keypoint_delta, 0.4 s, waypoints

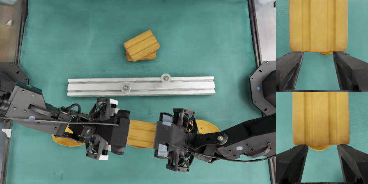R 66 575 -14, -51 86 7, 16 1 99, 38. L -56 578 3, 51 86 -7, -16 1 -99, 38. Camera 681, -1 98 20, 100 1 0

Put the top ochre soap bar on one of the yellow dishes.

R489487499486490503485493494 L509487493515490499514492490
